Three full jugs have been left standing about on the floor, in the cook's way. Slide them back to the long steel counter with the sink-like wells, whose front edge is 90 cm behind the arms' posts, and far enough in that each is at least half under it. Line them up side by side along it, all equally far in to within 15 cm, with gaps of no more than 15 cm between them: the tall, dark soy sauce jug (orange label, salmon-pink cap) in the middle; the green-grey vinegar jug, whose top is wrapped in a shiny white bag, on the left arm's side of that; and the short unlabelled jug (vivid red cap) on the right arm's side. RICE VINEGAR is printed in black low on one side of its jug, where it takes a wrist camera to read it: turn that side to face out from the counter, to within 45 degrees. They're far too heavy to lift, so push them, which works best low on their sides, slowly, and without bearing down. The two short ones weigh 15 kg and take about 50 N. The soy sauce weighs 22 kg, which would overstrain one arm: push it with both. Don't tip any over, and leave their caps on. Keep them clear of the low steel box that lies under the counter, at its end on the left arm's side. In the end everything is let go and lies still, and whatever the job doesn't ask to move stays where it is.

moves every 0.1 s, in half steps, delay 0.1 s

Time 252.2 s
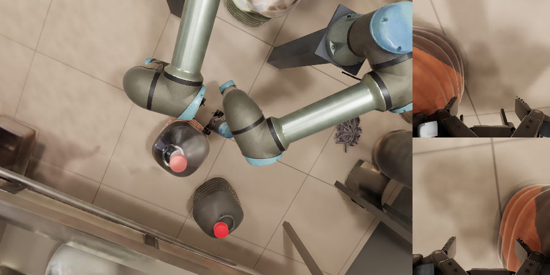C604 R518857189476597499442485420087 L505845203531590470563505577086

R478480481 L484482474
R478480481 L486482473
R475478478 L486484473
R474478477 L483480468
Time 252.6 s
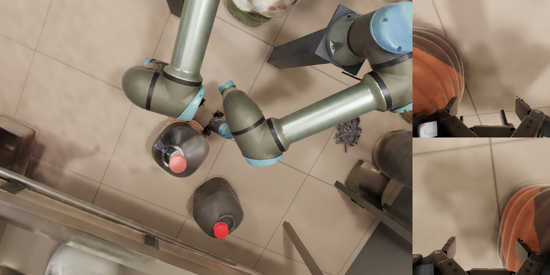C604 R518856188476597499442485420087 L505845203531590470563504577087

R475476478495500504500 L480478461
R479476477 L479480463
R470468472495500504500 L482480469495502502500
R474470472 L479478463
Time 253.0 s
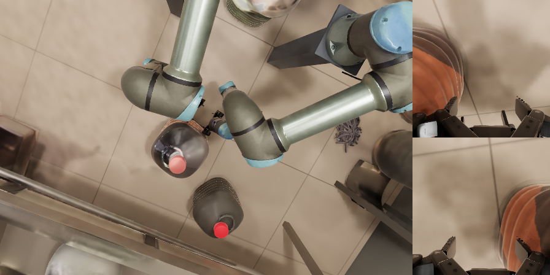C604 R517854187476597498442484420087 L504844202531590470563504577087

R500500500500500500500 L500500500500500500500
R500500500 L500500500
R502506505 L507502515
L503502507
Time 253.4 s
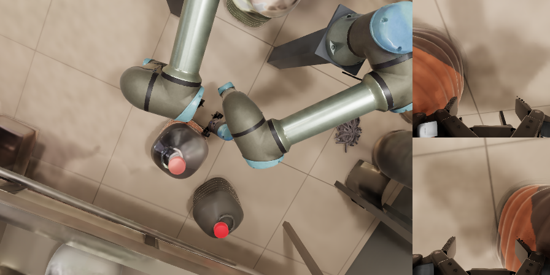C604 R517854187476597498441484420087 L503843202531590470564504577087

L502500505
R503510501 L504510500498500501500
R506522504499500503500 L511520500
R509534505 L514528498496502502500
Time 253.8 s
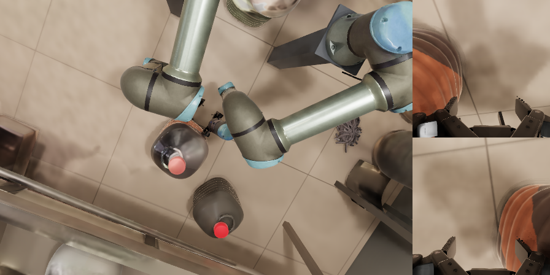C604 R518856187476597498442484421087 L504844203530590469563505577087

R509534505 L513530499
R509534505498502501500 L513530499498504501500
R506524504 L508520499
R498512496 L501508493
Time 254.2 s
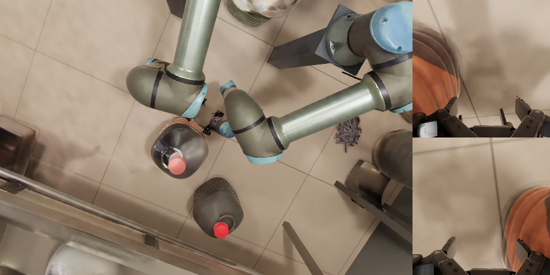C604 R519862188475597497441482421087 L507850202529590468565506576087

R491500489 L492500488
R487494486 L488494483
R484488485 L486488480
R483484488 L489486481
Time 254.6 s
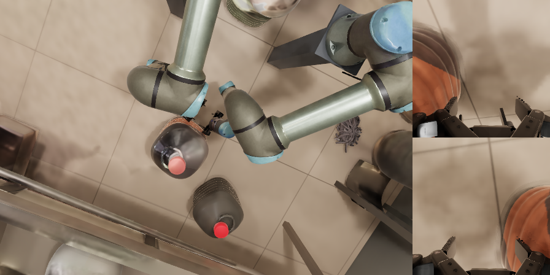C604 R518862187475597497441482421087 L505849200529590468565506576087

R487488491 L492490486
R489488490 L493492490
R488486488 L492490488
R484484485 L491488484
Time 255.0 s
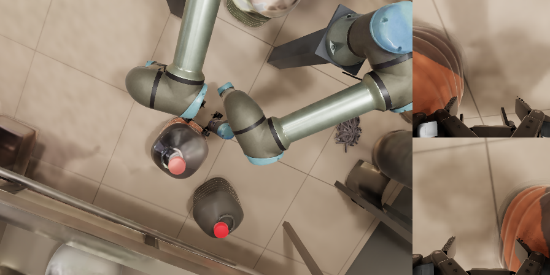C604 R517861186476597498441483421087 L505848200530590468565505576087

R484482483 L488488483
R481482482 L486486480
R478478479 L486486478
R478478479 L487484477
